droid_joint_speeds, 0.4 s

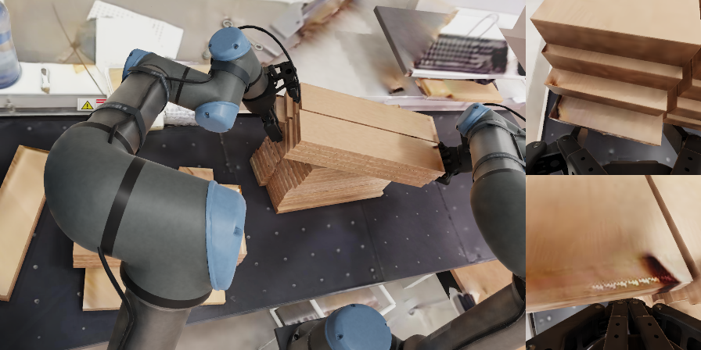R joints -136 -100 -99 -89 128 -117, 353 -627 230, 28 59 -76, 90 -43 -1, 1. L joints -117 -118 -84 -50 55 60, 515 -283 217, -4 -63 -78, -100 6 0, 86. Camera -100 216 1007, 47 -41 -78, -27 -91 32

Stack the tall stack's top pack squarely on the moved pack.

[0.02, 0.04, -0.03, 0.00, 0.01, 0.02, 0.99, 0.02, 0.03, -0.02, -0.02, -0.01, 0.02, 0.02]
